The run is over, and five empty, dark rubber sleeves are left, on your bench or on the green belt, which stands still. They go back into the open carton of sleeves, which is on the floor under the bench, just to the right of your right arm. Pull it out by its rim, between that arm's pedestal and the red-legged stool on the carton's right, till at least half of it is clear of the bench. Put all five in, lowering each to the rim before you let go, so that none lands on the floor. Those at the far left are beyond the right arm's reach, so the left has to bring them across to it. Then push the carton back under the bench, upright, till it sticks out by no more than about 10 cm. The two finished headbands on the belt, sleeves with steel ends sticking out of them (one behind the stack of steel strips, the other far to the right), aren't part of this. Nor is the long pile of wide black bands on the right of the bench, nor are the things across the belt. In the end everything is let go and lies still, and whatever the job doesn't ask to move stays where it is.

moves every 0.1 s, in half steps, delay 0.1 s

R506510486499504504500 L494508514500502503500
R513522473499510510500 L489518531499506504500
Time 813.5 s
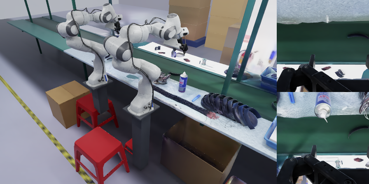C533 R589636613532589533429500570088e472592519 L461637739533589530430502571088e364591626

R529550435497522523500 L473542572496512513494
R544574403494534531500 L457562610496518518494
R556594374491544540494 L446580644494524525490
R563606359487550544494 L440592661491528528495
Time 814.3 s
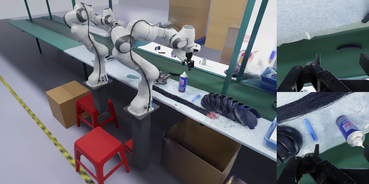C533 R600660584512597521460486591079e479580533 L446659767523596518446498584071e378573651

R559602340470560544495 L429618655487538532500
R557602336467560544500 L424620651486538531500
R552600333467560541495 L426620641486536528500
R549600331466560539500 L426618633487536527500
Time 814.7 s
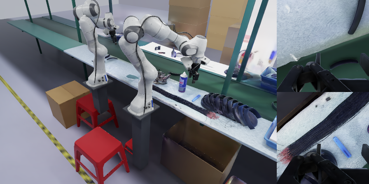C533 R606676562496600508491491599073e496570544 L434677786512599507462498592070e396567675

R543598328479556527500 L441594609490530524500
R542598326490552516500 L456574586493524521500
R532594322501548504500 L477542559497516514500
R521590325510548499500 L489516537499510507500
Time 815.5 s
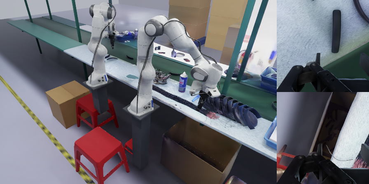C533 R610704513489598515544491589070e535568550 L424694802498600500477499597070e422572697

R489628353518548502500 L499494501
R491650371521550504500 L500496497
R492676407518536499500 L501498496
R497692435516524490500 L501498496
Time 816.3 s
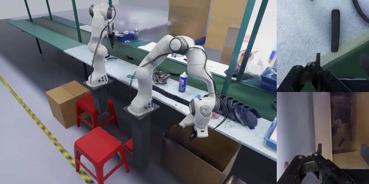C533 R604750488507594533570471565070e573595533 L424693803500600500478500598070e421572697

R511684523500502469500
R514684528500502469500
R515676533500502469500
R514670534500502472500
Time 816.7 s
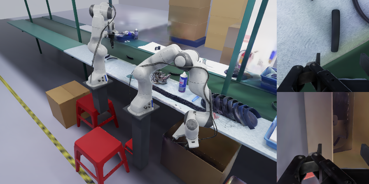C533 R603777495521591536566460563070e579613520 L424693803500600500478500598070e421572697

R515636521497502477500
R516604510496502482500
R518560496496502487500
R520528486494502491500
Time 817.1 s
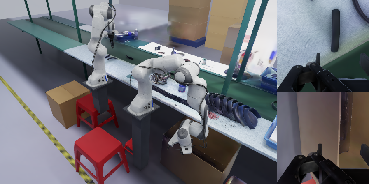C533 R602797502530588537562452562070e580630512 L424693803500600500478500598070e421572697

R518506482494502494500
R517496483494502494500
R511496486496502496500
R509496489
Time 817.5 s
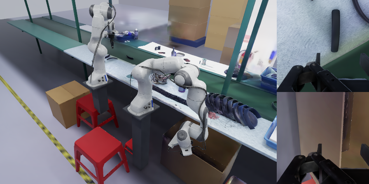C533 R604800501532588536562452562070e580634511 L424693803500600500478500598070e421572697

R506496492
R503496494
R501496496
R501496499
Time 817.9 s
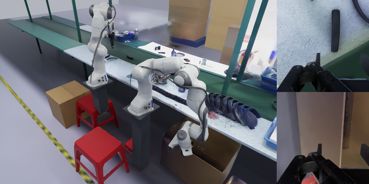C533 R605800500533588535561452562070e579634510 L424693803500600500478500598070e421572697

R501496501
R501496501
R501496501
hold
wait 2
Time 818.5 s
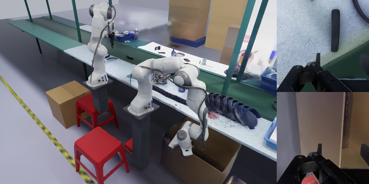C533 R605800499534588535561452562070e579633510 L424693803500600500478500598070e421572697

R497498503
R497500503
R497500503
R503512508500500500495 L499516499
R508524514501500499495 L494532500
R522556528501498499489 L487576501500498500495
R532588538501498499493 L479616507500498500495
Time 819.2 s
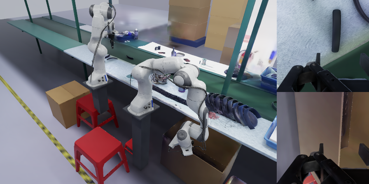C533 R606800500534587535561451562064e579634510 L424694802500600499477501597070e422572698

R535606538501498499495 L474654514503498503493
R535612536 L474676517
R528600523 L480662517503502506500
R524586513 L486642517503502506500
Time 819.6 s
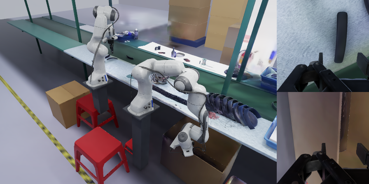C533 R611810507535586537561449561058e581643511 L422712801502600498476503597062e428577706

R520566503 L489604520504502504500
R517552500 L491574523506502503500
R511538497 L493550524506502503500
R507530496 L494540523506502503500
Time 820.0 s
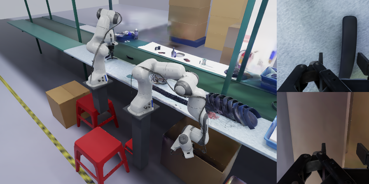C533 R613817509535586537560449562058e582650512 L421727801500600497476503597062e433584714

R504524496 L496530521
R503522497 L496524518
R501522499499500501460 L496522518
R501522499500500503460 L494520517
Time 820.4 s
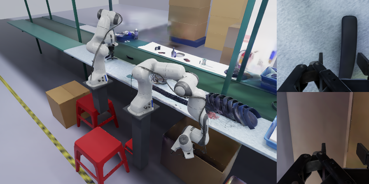C533 R614818509535586537560449562056e582652512 L421729801500600497476503597062e434586716

R501520501500500503460 L494520517506502500460
R500516500500502503460 L496522516506502500460
R500510500500502503466 L494520511503502500460
R503502503501502501475 L496514507501500501460
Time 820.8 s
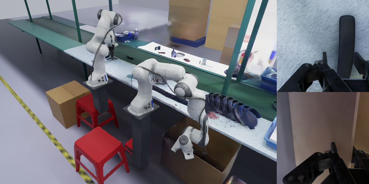C533 R613820508534587536560450563025e582654513 L421730802500600499476501597046e434587716

R503502503503502500475 L499506507501500501460
R503502503503502500475 L501500504500500500469
R503502503 L503500500500500500477
R503502503 L501500499500500500477
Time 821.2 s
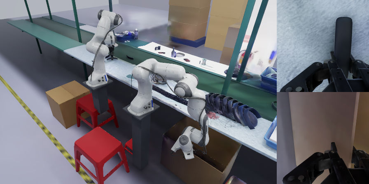C533 R613820508534587536560451563025e583654513 L420732804499600500476500597023e434588718

R503502503 L501500499500500500477
R503502503
R503502503
R503502503
R503502503
R503502503
R503502503
R503492503 L501482499
R503482503 L501464499
R501474501 L506434494
R500466500 L511408489
R499462499 L513402482
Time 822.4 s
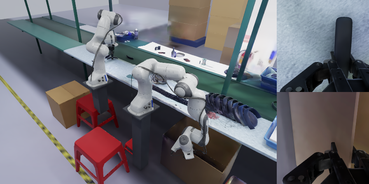C533 R613820508534587535561451563025e583654513 L421729805500600501477499597023e433586716

R497454497 L531406461494492500490
R494446494501500499490 L547418442494486500490
R493442493 L550434437493486501490
R490440490 L561452428493484501490
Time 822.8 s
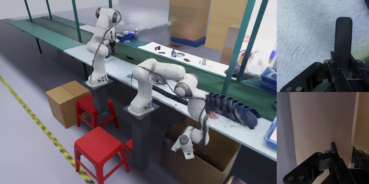C533 R613820508533587535561451563024e583653513 L426717805500600503475497597023e431581710

R487440487 L565468424493482501490
R485440484 L560478427493482501490
R482440482 L561482425493482501490
R480440477 L561482425496482501490
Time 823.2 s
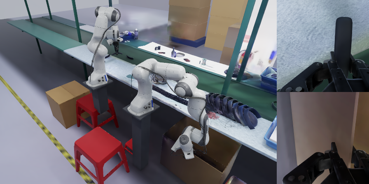C533 R613820508533588535561452563024e583653513 L438713798501600502469499595023e431577703

R480440477 L555480431496482501490
R479440476504498496490 L558480428497482503490
R477440474504498496490 L558480428499482501490
R479440476506498494490 L554482432499482501490
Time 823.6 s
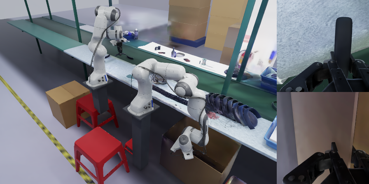C533 R611820506532588534562453563023e583653513 L449713791500600500462500593023e432575699

R477440474506496494490 L555484431499482501490
R477442474506496494490 L557486430501482501490
R479442476507496493490 L554486432501482501490
R479442476506498494490 L558488428501482501490
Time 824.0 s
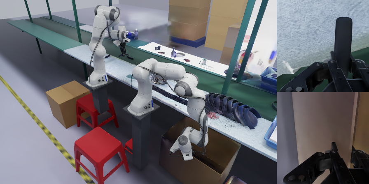C533 R609820504531589533562454564023e583653513 L460712783500600499455501589023e432573695

R477440474506498494490 L558486425500482500490
R477440474504498496490 L554488430501482501490
R476440473 L553488428501482501490
R476440473503498497490 L554488424501482501490
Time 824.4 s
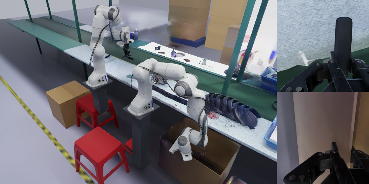C533 R607820502531589533562455564022e582652513 L470712774500600499449501586023e432572691

R476440473 L548488427500484500490
R476440473501498499490 L550488425500482500490
R475440472500498500490 L548488424501482501490
R476440473 L544490428503482500490
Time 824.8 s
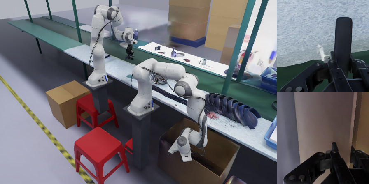C533 R605819500530590532563457565021e582652512 L480711765500600499443501582023e432571688

R475440472500498500490 L546490424503482500490
R473438470499498501490 L547492420503482500490
R473438470 L541490425501484501490
R473438470499498501490 L541490422501484501490
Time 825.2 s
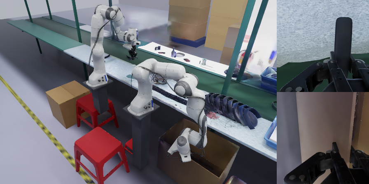C533 R603819498528591530563459565020e582652512 L489711755500600499437501577023e432571685

R472438469499498501490 L543492421501482501490
R473438470 L537492427503484500490
R473438470499498501490 L539492422503484500490
R475438472499498501490 L539492420503482500490
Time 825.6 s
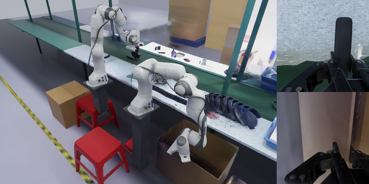C533 R600819495526592528564461566018e582651512 L498711745500600499432501573023e433570683

R476438473499498501490 L534492424503482500490
R476438473497498503490 L534492421503484500490
R476438473 L533494420501484501490
R476438473497498503490 L530494425501484501490
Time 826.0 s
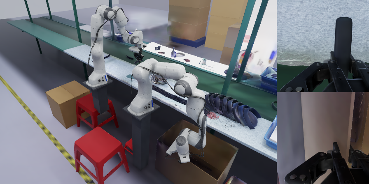C533 R598819493524593526565464567017e582651512 L506712733500600499427501568023e434570680

R475438472 L530494422503482500490
R476438470497498503490 L531496421503482500490
R478436472 L529496427503484500490
R476436470497498503490 L529504424503482500490
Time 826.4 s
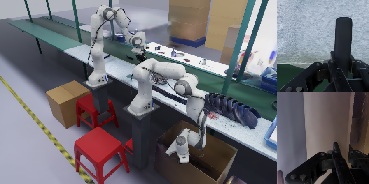C533 R596819490522594524566467568016e582651512 L513712722500600498422501563023e435570678

R476436470497498503490 L529512424503478500490
R479436473 L523516438504480501490
R478436472497498503490 L519536448503486503490
R475436469496498504490 L516554456503490503490
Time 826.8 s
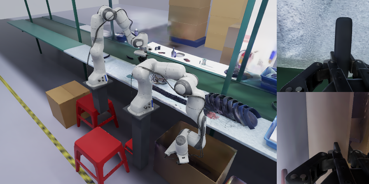C533 R593819488520595522566470569015e582651512 L518713711501600498418502557023e437571675

R473436467496498504490 L511566472501492501490
R472436466496498504490 L510570479503494500490
R470436465496498504490 L507564490503494500490
R470436465496498504490 L504556496
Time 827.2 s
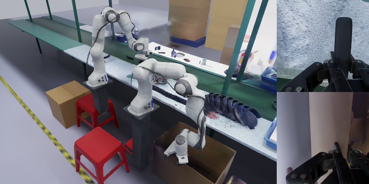C533 R590818485517597519567474569013e582651512 L520722706500600499417501555023e444574674

R472436463 L504542501
R472436463 L504530504
R472438463 L506522506
R469438463 L504518507
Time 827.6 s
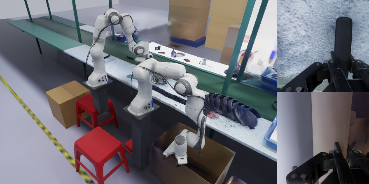C533 R587818482515597517567477570012e582651512 L520729705500600500416500554023e449577674

R469440463 L504512507
R470442465 L504506507
R470442465504500496490 L503502506
R472444466506500494490 L503500506
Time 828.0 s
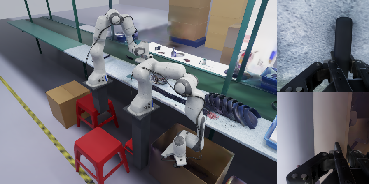C533 R583817478514598516567479571011e581651511 L520731705500600500416500554023e451578674

R473444465506500494490 L503498506
R473444465506500494490 L501498504
R476444465506500494490 L501498504500500500533
R476446465504500493490 L500498503500500500533
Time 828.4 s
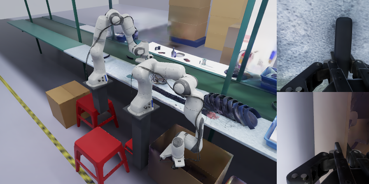C533 R579817475513598516568480571011e580651509 L520731705500600500416500554023e451578674

R478456463506500492490 L499498501500500500533
R478466463506500492490 L499498501500500500525
R485466467506498492490 L500498500500500500516
R493474473504498493490 L500498500500500500507
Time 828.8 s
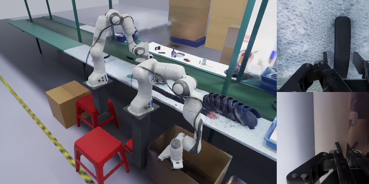C533 R576818472513598516568479570011e579652508 L520731705500600500416500554053e451578674

R497478477503498494490
R499484479503498494490
R502488482503498494490
R504490484503498494490
R509494489503498494490
R510496490503498494490
R513498493503498494540
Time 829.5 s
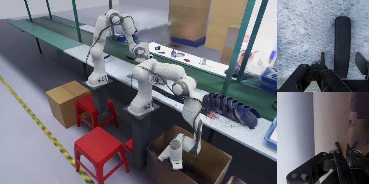C533 R576818472513598517568479570011e578652507 L520731705500600500416500554056e451578674

R516500496503498494540
R514500494503498494540
R507500501503498494538
R500498506504500496528
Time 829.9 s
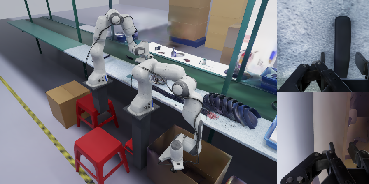C533 R578818470514598516567478571036e578653507 L520731705500600500416500554056e451578674

R497498506504500496519
R497496506504500496509
R499496504
R499496504
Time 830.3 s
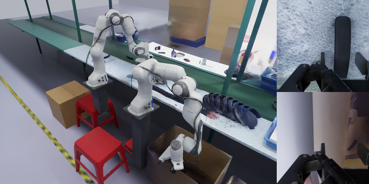C533 R578819471514598516568478570060e578653507 L520731705500600500416500554056e451578674

R499494504
R500494503
R501494501
R503492500
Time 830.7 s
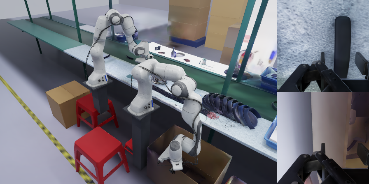C533 R577819471516597517568476570060e577653506 L520731705500600500416500554056e451578674

R504492501
R503494503
R500496503
R496496504
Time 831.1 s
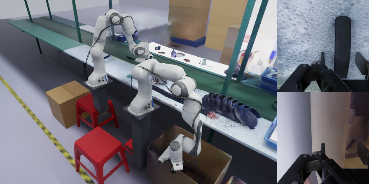C533 R578818471517597518567476570060e577652506 L520730706501600500416501554056e451578674

R494498503
R494498503
R496498501
R496498501
hold
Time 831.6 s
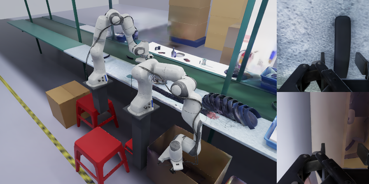C533 R578818471516597518567476570060e577652506 L520730706501600500416501554056e451578674

hold
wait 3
R496482496 L497484500
R494466491 L497466500
R489418486500500500507 L493422510499500501512
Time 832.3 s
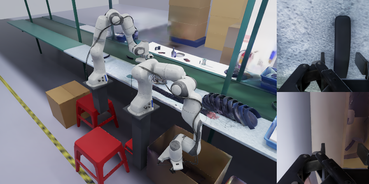C533 R578817471516597518567476570060e577650505 L521730706501600500416501553056e450577674

R486376483500500500507 L489384520499500501512
R497334492504498501508 L470382566500482500512
R510308504508496503500 L454394604500464500500
R531298526516494507500 L437428641501452501500
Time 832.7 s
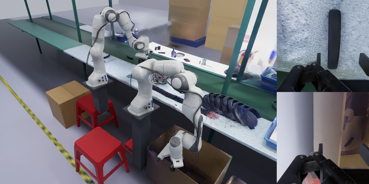C533 R576802467516597518565476572068e576638506 L520716711501600499414501551069e441573675

R545298545520492511500 L427458659503446503500
R555302561521490516500 L427478668503446503500
R558310570521490516500 L434486669501446504500
R555314575521492516500 L441488671501446504500
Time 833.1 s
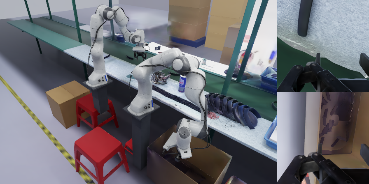C533 R582774471510595528560472575069e576614516 L508708734502600499404502529070e433570680

R552318575521492516500 L448492675501444504500
R546322578520494514500 L452498677501444504500
R548324579518494513500 L454504678501444504500
R545328588520494511500 L454508681500444506500
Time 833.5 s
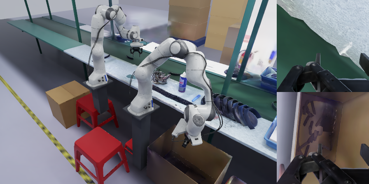C533 R590748482500592540556466576069e572596529 L498705760503600499400503503070e434571686

R545332594520494511500 L452510682500444506500
R543338603511490509500 L452512685500444506500
R540344609503484506500 L452514688500444506500
R538352620492478503500 L452518688500444506500
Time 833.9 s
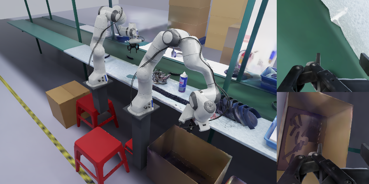C533 R595724496493587549551461577069e561582539 L488703785503600500403503476070e440577694

R535356632486474500500 L452520688500444506500
R530362644482472498500 L455524682499446507500
R526368651482472496500 L457526675497450506500
R522380658483474494500 L471528641499460504500
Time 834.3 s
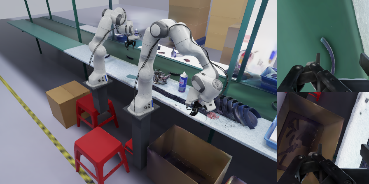C533 R599705516482589542537466587069e541570548 L478702810503600500412502452070e445585705

R516388661484474496500 L481530612499468504500
R511398664483476497500 L497530571499478504500
R508406664484476499500 L507528541499486504500
R505412664483474500500 L510526524497490503500
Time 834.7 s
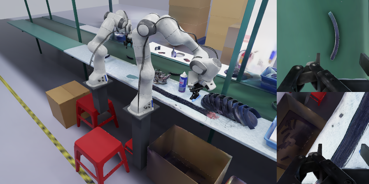C533 R601689541476591533519471594069e519566550 L474702825501600501419502441070e448593714

R503416663484472501500 L508524514499492501500
R501420663484470504500 L504522513499492501500
R499422664484470504500 L501522510499494501500
R498424665484470504500 L501520510
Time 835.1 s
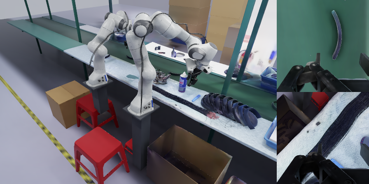C533 R598678567470593522501477597069e509566551 L475703826501600501421501439070e449595716

R498424668486472503500 L501516507
R492430674489476500500 L501508504
R488434681492480497500 L503502500
R472444685494480497500 L501496499
